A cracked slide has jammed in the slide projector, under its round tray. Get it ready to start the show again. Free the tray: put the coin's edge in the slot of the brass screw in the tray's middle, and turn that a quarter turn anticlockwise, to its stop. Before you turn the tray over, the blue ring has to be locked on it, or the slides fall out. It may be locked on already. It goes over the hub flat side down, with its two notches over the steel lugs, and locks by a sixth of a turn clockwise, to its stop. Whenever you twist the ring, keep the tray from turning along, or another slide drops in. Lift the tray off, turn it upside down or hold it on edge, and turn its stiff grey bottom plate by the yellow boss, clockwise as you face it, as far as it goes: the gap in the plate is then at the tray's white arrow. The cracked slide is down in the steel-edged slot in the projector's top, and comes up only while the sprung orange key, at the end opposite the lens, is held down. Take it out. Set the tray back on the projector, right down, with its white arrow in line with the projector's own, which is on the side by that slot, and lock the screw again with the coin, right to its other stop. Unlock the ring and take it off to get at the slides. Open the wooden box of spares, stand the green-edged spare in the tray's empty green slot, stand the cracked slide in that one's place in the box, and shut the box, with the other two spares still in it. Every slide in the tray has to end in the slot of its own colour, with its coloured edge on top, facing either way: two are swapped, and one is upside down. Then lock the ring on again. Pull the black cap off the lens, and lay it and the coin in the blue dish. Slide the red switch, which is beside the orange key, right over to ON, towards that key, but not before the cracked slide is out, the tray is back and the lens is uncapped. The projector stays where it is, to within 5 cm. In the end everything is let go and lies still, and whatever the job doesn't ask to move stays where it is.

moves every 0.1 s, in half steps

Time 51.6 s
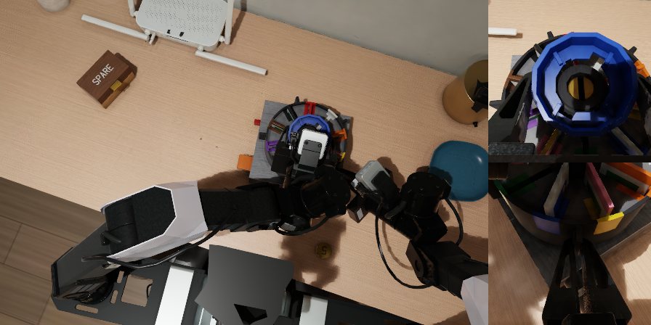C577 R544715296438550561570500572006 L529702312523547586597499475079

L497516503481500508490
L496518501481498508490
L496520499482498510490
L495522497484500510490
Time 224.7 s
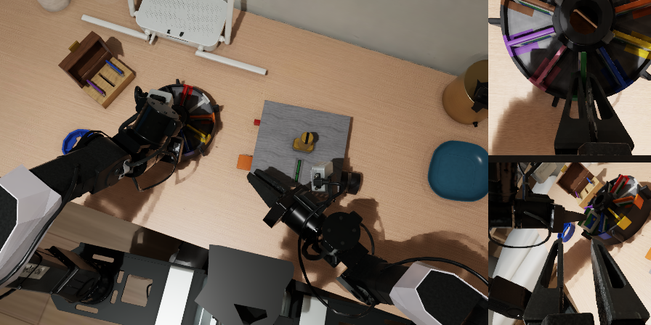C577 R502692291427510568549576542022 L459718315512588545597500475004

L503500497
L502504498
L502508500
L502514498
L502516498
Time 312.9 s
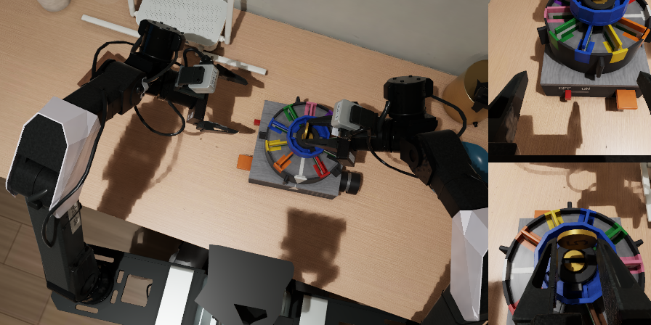C577 R527697311414547519521499598031 L497699323590541485483502402094

hold
hold
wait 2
R502508500500500498490
R504514499498500492490
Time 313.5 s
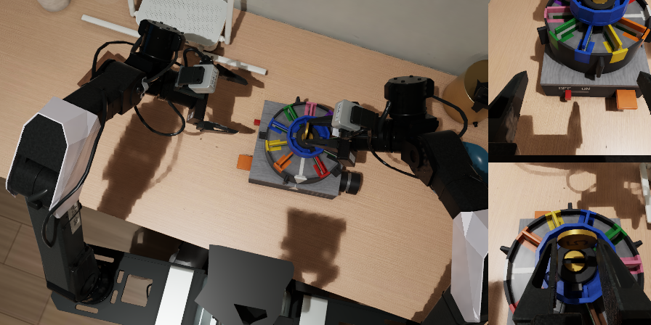C577 R527697311414548519521499598031 L497699323590541485483502402094

R504516499498500490490
R504514499
R504512501
R502510502
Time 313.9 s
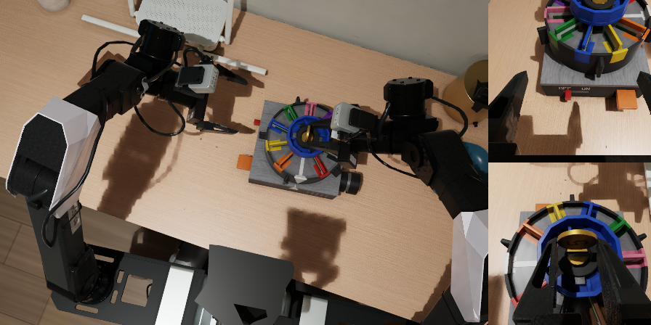C577 R528699310416551519521499598031 L497699323590541485483502402094

R500508502
R500506502
R500506502
R500506502
R500506502
R500504502
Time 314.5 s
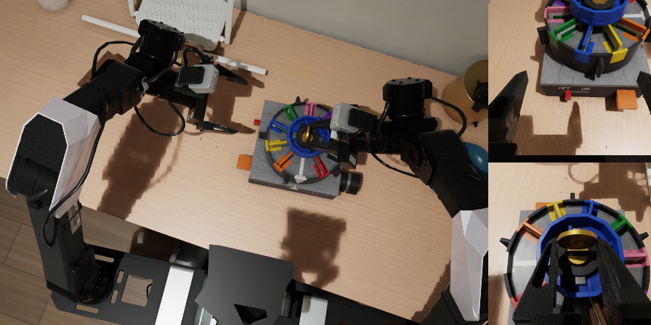C577 R527699310416551518521499598031 L497699323590541485483502402094

hold
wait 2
R502506502
R505510503
R507512503
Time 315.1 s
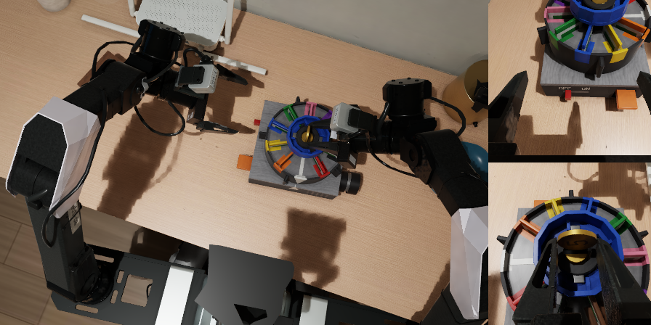C577 R528701310416551519521499598031 L497699323590541485483502402094

R506510501
R504506499
R502504500
R498502500
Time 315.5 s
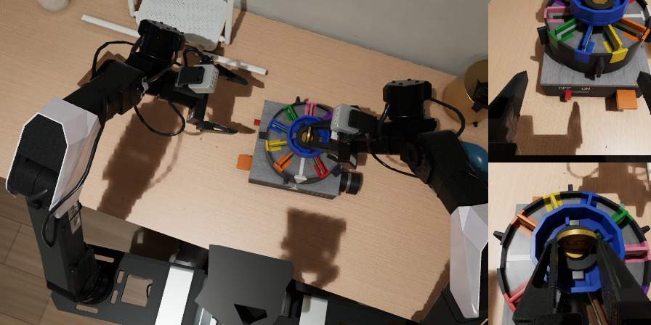C577 R528702311416551519521499598031 L497699323590541485483502402094

hold
R496500501
R494500501
R498500500
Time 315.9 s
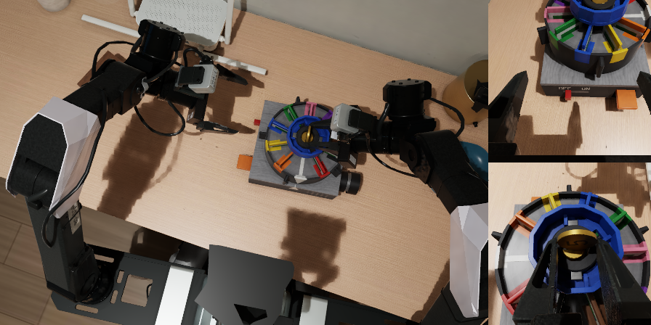C577 R528702311416551519521498598031 L497699323590541485483502402094

R504500499
R506500499
R505500497
R502502500
R500504500
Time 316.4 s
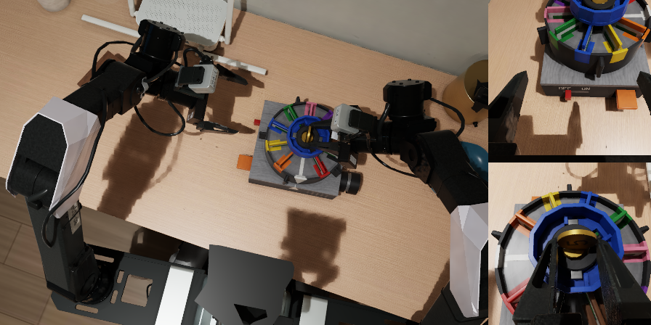C577 R529702311416551519521498598031 L497699323590541485483502402094

R500504498
R500506498
R500504500
hold
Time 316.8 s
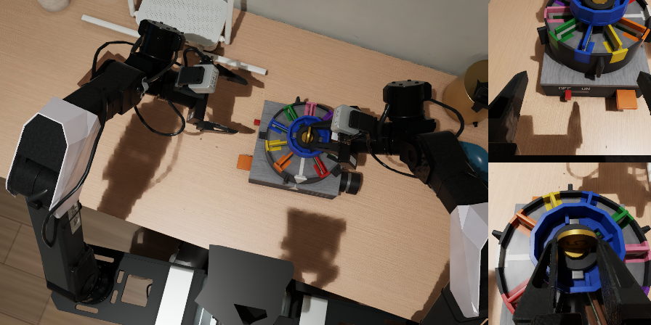C577 R528702311416551519521498598031 L497699323590541485483502402094

R500504500
R500504500
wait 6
R500504498498506498490
R500504498497514497490
R502504498499526496490
R502504498501534496490
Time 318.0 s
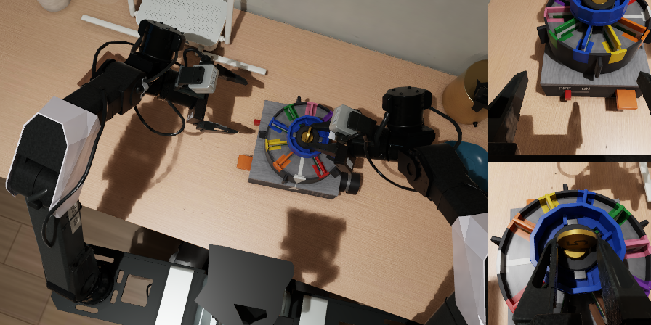C577 R528702311419552529533500594031 L497699323590541485483502402094

R502504498503538497490
R502504498502538498490
R499504496502538498490
R499504496502538500490
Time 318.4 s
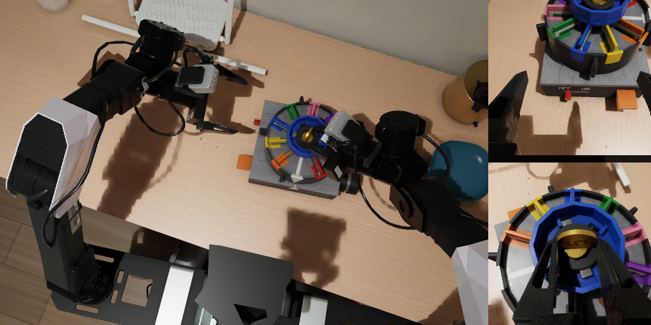C577 R528702311431552550558500581031 L497699323590541485483502402094

R499504496502538500490
R499504496500538500490
R499504496500538498490
R497504497500536498490
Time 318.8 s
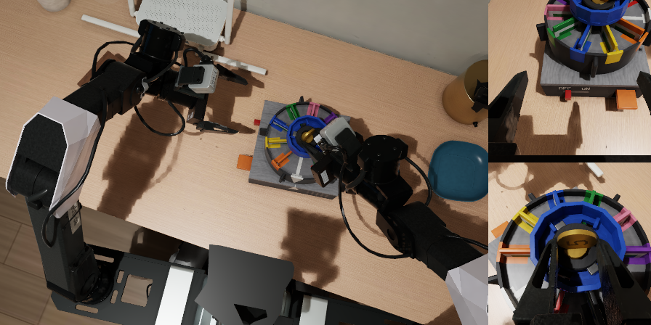C577 R528702311445552566577500564031 L497699323590541485483502402094

R497504497500536500490
R497504497500536500490
R497502497500536500490
R495502497500536500490
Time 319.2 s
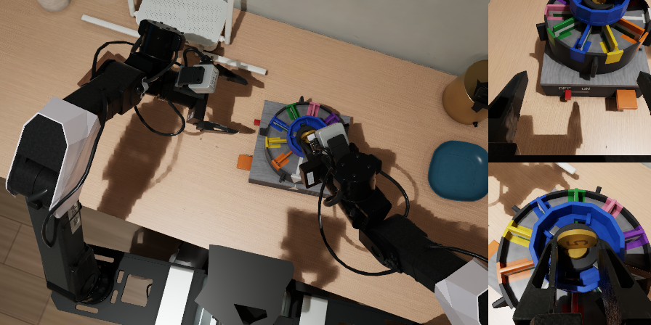C577 R529702311468551580593500537031 L497699323590541485483502402094

R495502497498536500490
R496502499498536500490
R496504499498536498490
R496502499500536498490
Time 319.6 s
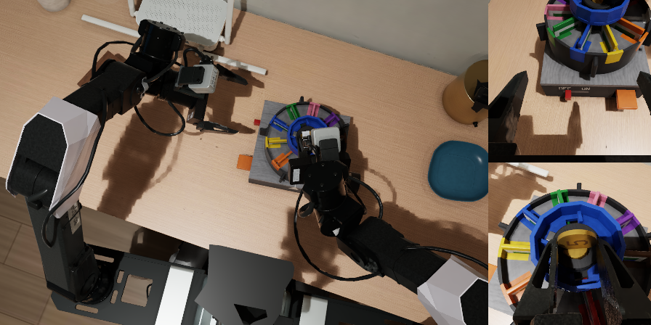C577 R529702311491551585600501510031 L497699323590541485483502402094

R496502499500536498490
R496504499498536500490
R494504499498534500490
R494504499498534498490
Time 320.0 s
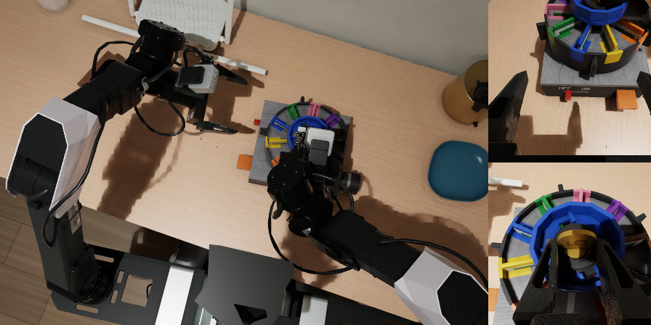C577 R529702311512551585599503485031 L497699323590541485483502402094

R494504499496530499490
R494504499495526497490
R496504499496516499490
R496506499
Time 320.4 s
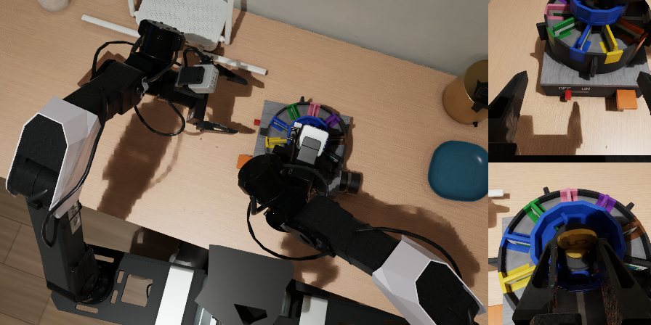C577 R529702311529551581594501465031 L497699323590541485483502402094

R498502498498496500490
R498498498498490500490
R498488500498486502490
R498478500497484505490
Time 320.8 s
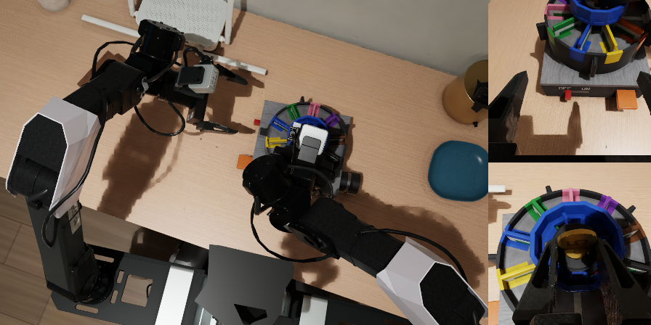C577 R529702311525552581596499471031 L497699323590541485483502402094

R499466504499478504490
R500456508501472506490
R503462505504484509490
R509476502506496507490
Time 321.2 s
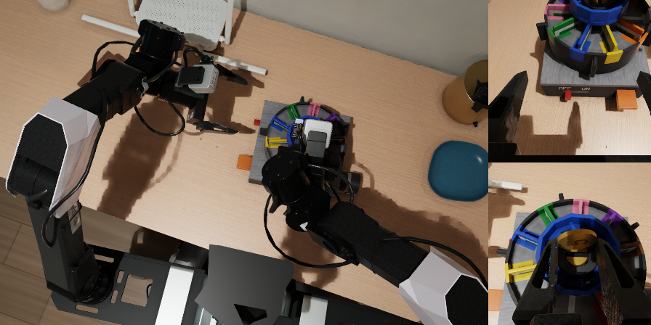C577 R528698312514553583599499484031 L497699323590541485483502402094

R502488500
R500492498
R500488500
R500488500
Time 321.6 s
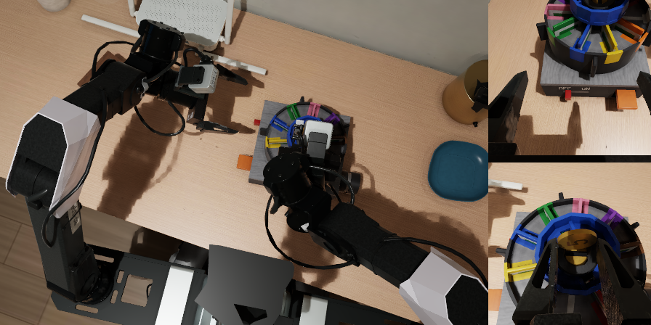C577 R528698312513553584599499485031 L497699323590541485483502402094

R500488500
R500492500
hold
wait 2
R506490499498502500490
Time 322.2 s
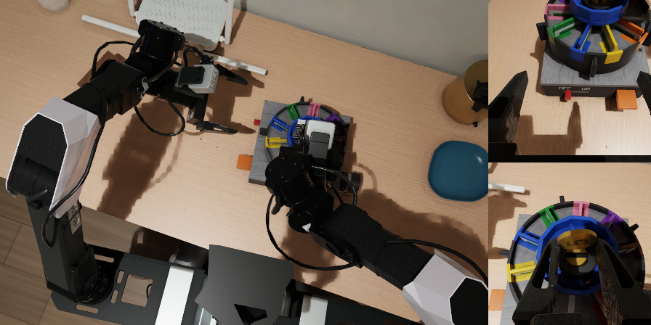C577 R529697311512553584599501485031 L497699323590541485483502402094

R512482497496502501490
R538478494486502503490
R561480489481504506490
R554482492487506505490
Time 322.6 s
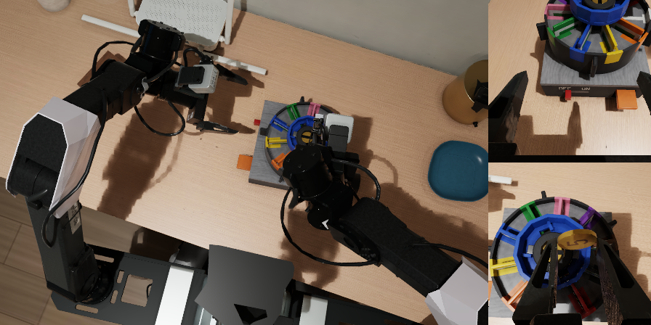C577 R536694310512561579599501484031 L497699323590541485483502402094

R553494491485506505490
R563510486478504505490
R579514485476506503490
R556504492486506503490
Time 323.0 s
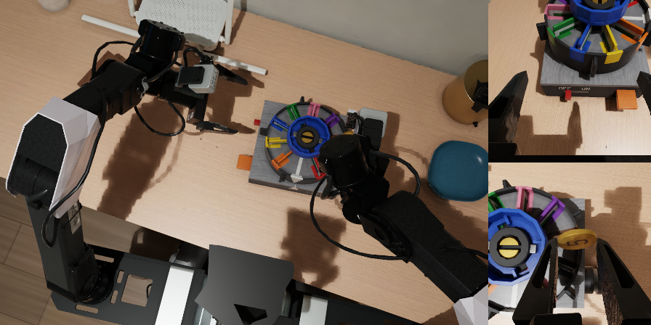C577 R548696308512571569598503481031 L497699323590541485483502402094

R553510491484504503490
R558520485478502505490
R579520485476508503490
R555512490484506503490
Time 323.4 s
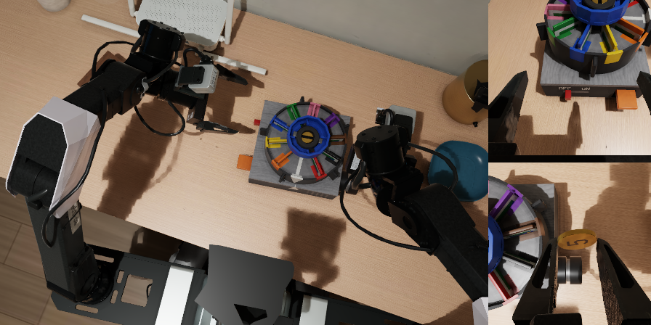C577 R557699305510580560598503479031 L497699323590541485483502402094

R553514491484506503490
R560522485480504504490
R574524484476506503490
R553516489484504503490
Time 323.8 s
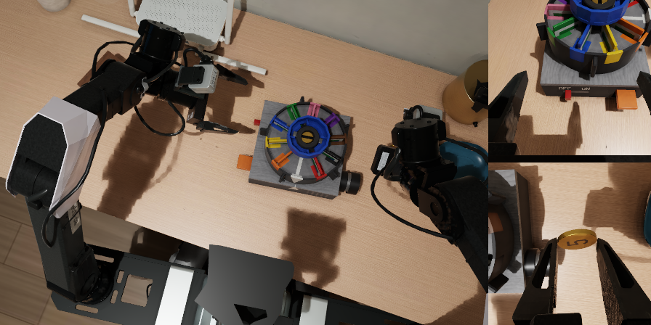C577 R570703303509587548597503477031 L497699323590541485483502402094

R551518491484506503490
R559528487478504505490
R573534486474506504490
R553526491482506502490
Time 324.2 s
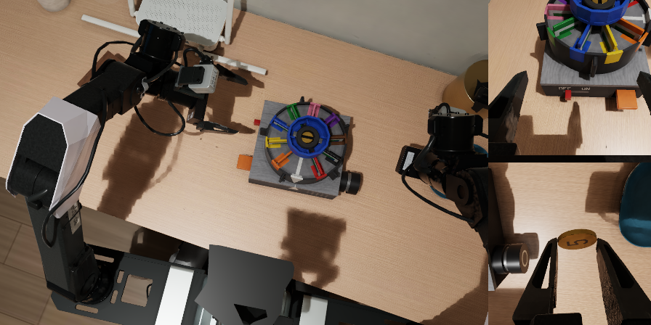C577 R581707300507593537597503474031 L497699323590541485483502402094

R551526489482506502490
R556530486478504505490
R570536485475508505490
R549530489480506504490
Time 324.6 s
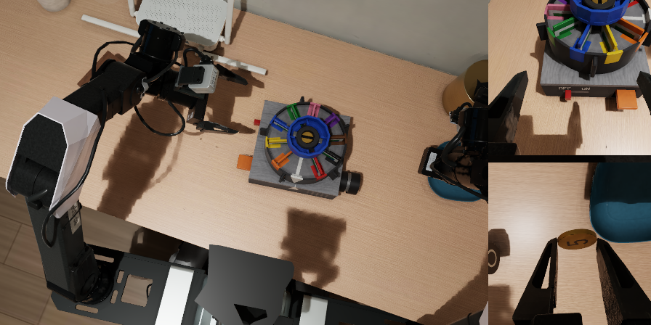C577 R592712298505597524596502471031 L497699323590541485483502402094

R547530492482504504490
R553536489480502504490
R568544485477508505490
R546534488480506504490
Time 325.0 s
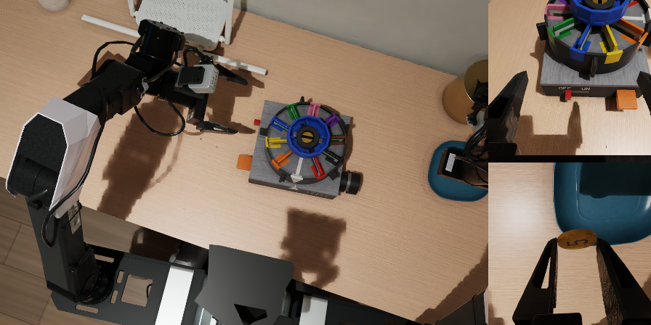C577 R601717296503599514595501470031 L497699323590541485483502402094

R539538490484504503490
R535542490486502503490
R537546490484504503490
R525536493488502503490
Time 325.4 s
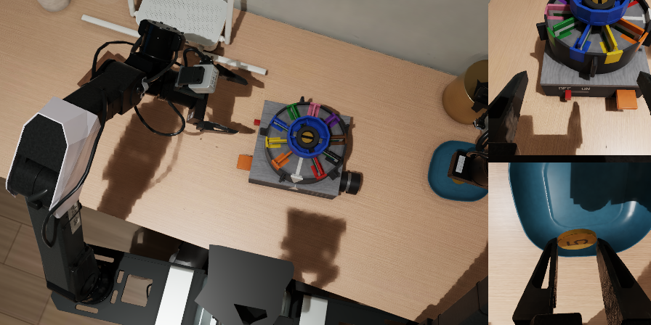C577 R609725294501600504595500468031 L497699323590541485483502402094

R511532496495502503490
R505530497
R503530495496500501490
R503528495
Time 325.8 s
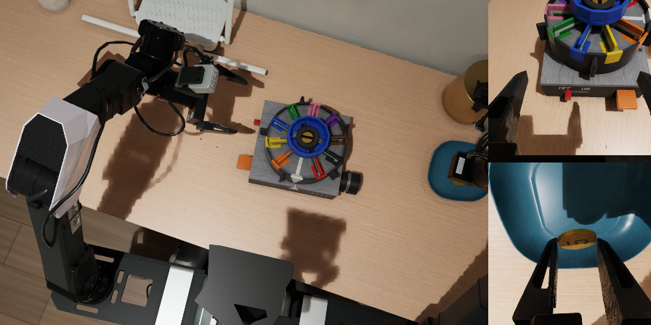C577 R611729294501600503595500468031 L497699323590541485483502402094

R502526498
R501516496
R501516496
R500518498
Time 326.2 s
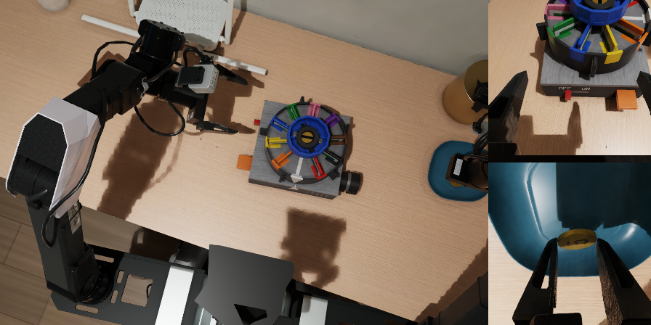C577 R611732294501600503595500468031 L497699323590541485483502402094

R500520498
R499520496
R499514496
R499508496
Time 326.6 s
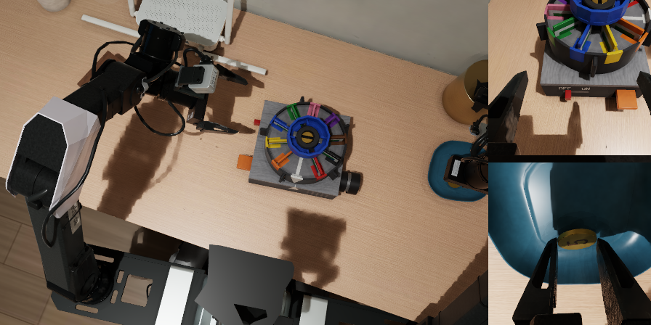C577 R611734294500600503595500468031 L497699323590541485483502402094

R500506498
R500506498
R500506498
R500504498
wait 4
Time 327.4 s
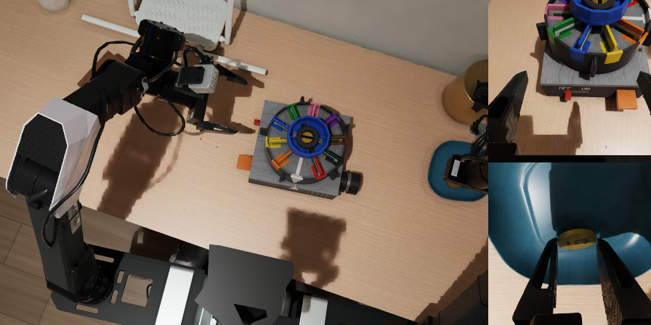C577 R611734294500600502595500468031 L497699323590541485483502402094

R500502500498500500514
R500502500498500500512
R500502500498500500508
R500496500
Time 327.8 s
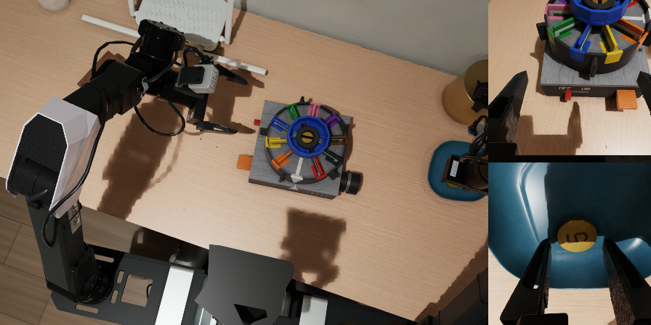C577 R611735294500600500595501468042 L497699323590541485483502402094

R500494502
R500496502
R500492500
R500488500
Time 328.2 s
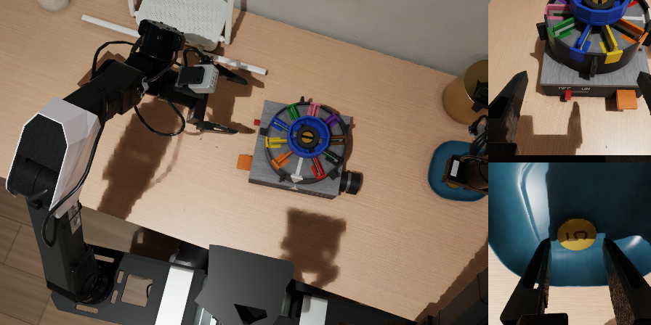C577 R611735294500600500595500468042 L497699323590541485483502402094

R498472500502498500500
R497456503
R488454503509490502500
R482460504513482505500
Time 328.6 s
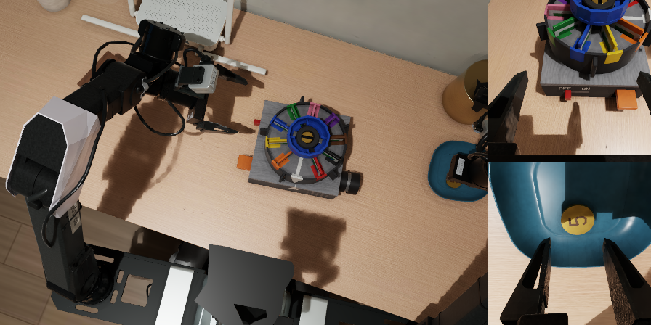C577 R610728294499600503596502472042 L497699323590541485483502402094

R472474502514474507500
R465488499516468509500
R459496499517466511500
R460494496516468509500
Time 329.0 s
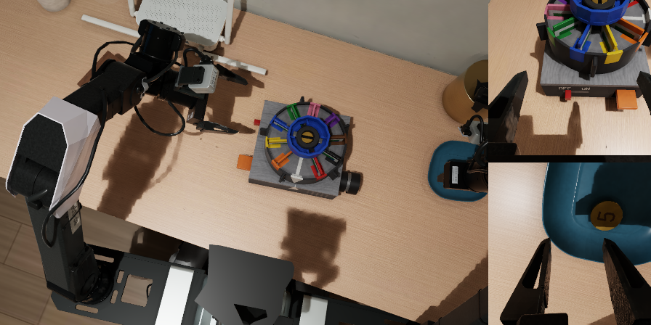C577 R603725294491599512599510496042 L497699323590541485483502402094

R461494498518468508500
R461494498519466510500
R461494498517466511500
R461494498516466509500
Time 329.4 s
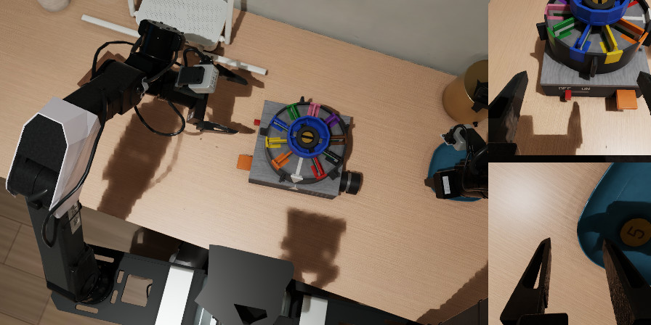C577 R595725293480596521596515522042 L497699323590541485483502402094

R461494498516466509500
R461494498517468511500
R461496500517468511500
R461496498516466509500
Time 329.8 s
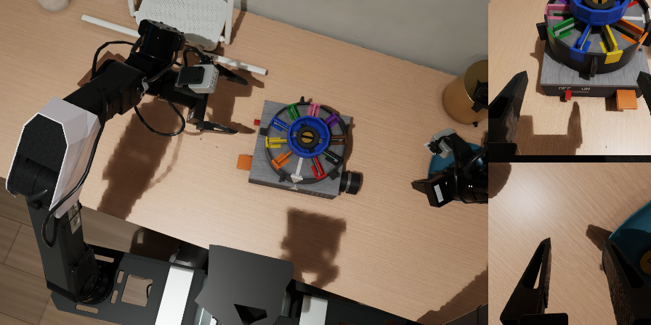C577 R588724293468591525587518547042 L497699323590541485483502402094

R461494498516466509500
R461494498519466510500
R461494498519466510500
R460496496516468509500
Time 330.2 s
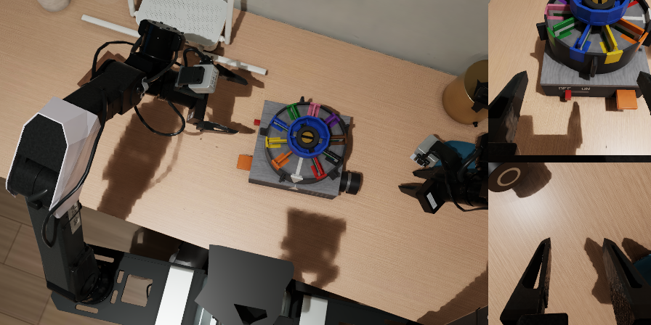C577 R580723293456586526571515569042 L497699323590541485483502402094

R461494498516468509500
R461494498517466511500
R461496498515466511500
R461498498514466509500
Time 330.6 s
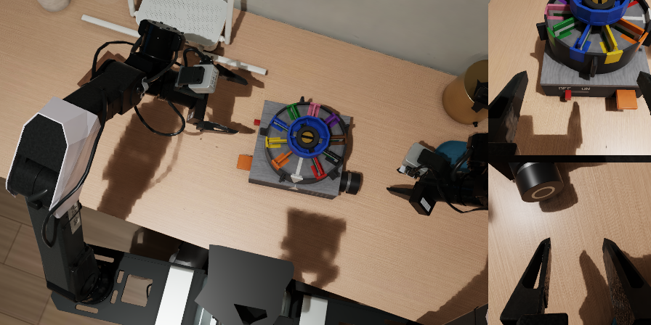C577 R572721293444579525551509586042 L497699323590541485483502402094

R461500498514466509500
R460498496515466511500
R463502498512470510500
R467506499508476509500
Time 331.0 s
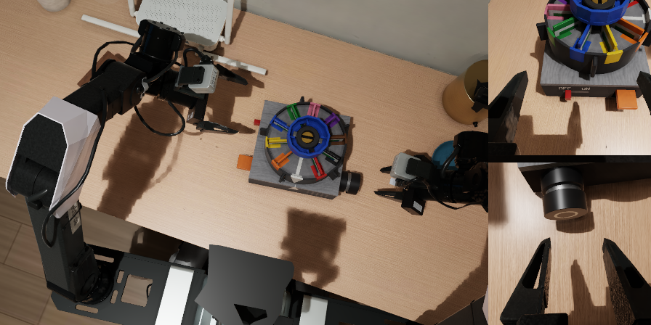C577 R566721292435574520532502595042 L497699323590541485483502402094

R475506499506482507500
R484510501503490503500
R486512503
R488514501500496502500
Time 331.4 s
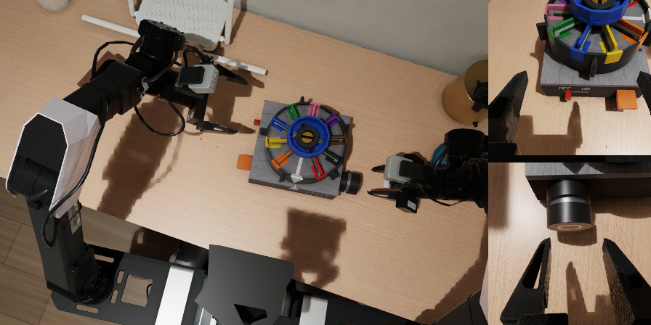C577 R562723292432572516523499597042 L497699323590541485483502402094

R487514499
R488516501500496502500
R488514501
R492508500
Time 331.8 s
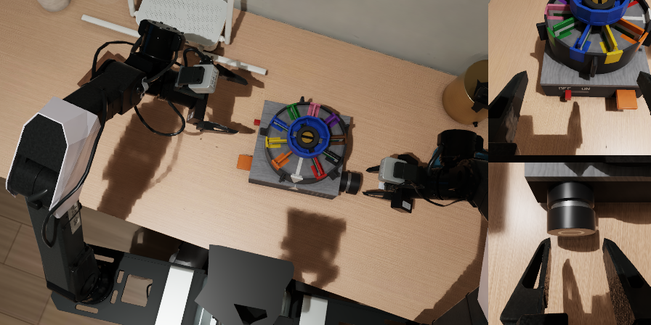C577 R560725292431571516521499598042 L497699323590541485483502402094

R496504499
hold
hold
R498500500500500500524
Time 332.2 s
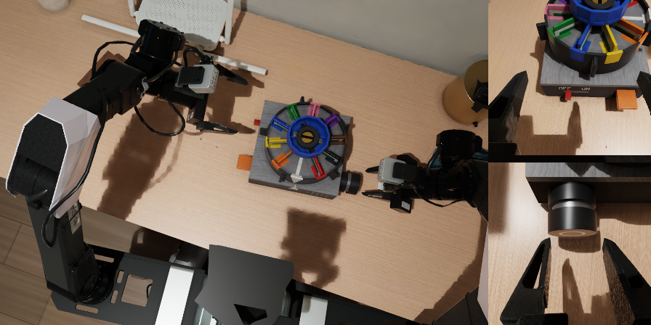C577 R560725292431571516521499598047 L497699323590541485483502402094

R498502500500500500524
R498502500500498502513
hold
hold
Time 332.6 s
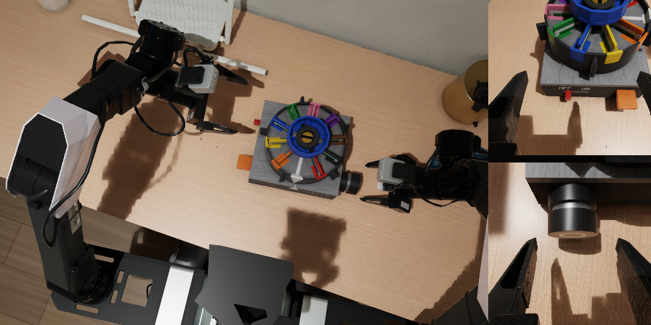C577 R560726292431571515520499598065 L497699323590541485483502402094

hold
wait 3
R492508500
R487516499
R481522498
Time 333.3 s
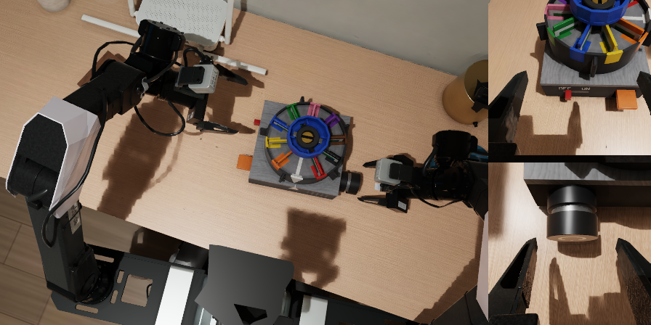C577 R559727293431570516520498598065 L497699323590541485483502402094

R481522498
R481520498498500498500
R485516497
R487514499
